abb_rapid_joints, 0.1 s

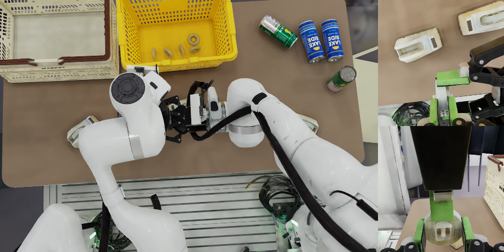R joints 62 0 -21 -142 124 114 -149, 335 110 214, 0 100 0, 100 0 0, 44. L joints -124 76 124 -122 -58 72 8, 335 117 246, 0 1 -100, 1 -100 -1, 11. Camera 112 1 1420, 17 0 -99, -6 -100 -1
T_ROB_R: MoveAbsJ [61.5,0.1,-21.2,-141.8,124.3,113.7,-149.3], vmax, fine, tool0;
T_ROB_R: g_MoveTo 43.8;
T_ROB_L: MoveAbsJ [-124.4,75.5,123.9,-122.0,-58.3,72.0,8.3], vmax, fine, tool0;
T_ROB_L: g_MoveTo 11.3;

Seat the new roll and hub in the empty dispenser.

T_ROB_R: MoveAbsJ [61.5,0.1,-21.2,-141.9,124.3,113.7,-149.4], vmax, fine, tool0;
T_ROB_R: g_MoveTo 8.8;
T_ROB_L: MoveAbsJ [-124.5,75.6,123.9,-122.1,-58.3,72.1,8.3], vmax, fine, tool0;
T_ROB_L: g_MoveTo 0.0;
